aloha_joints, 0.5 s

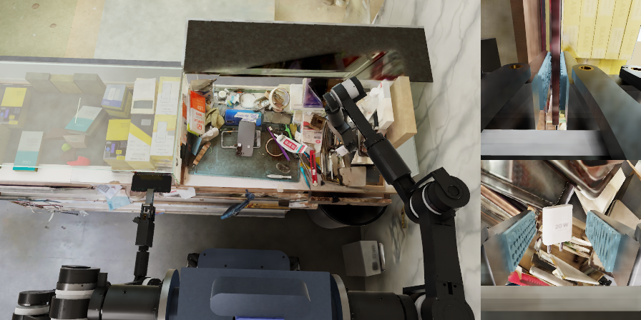R joints -6 84 -32 66 96 83, 555 -365 135, -2 -41 -91, -84 -49 24, 48. L joints 86 42 -84 -93 -86 -55, 369 387 16, 100 -1 -2, 2 0 100, 8. Camera 79 39 1330, 32 0 -95, 3 -100 1
[1.506, 0.725, -1.460, -1.618, -1.497, -0.959, 0.10, -0.101, 1.465, -0.567, 1.159, 1.683, 1.453, 0.57]

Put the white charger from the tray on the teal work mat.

[1.495, 0.739, -1.442, -1.624, -1.489, -0.963, 0.00, -0.154, 1.765, -0.079, 1.134, 1.642, 1.324, 0.59]
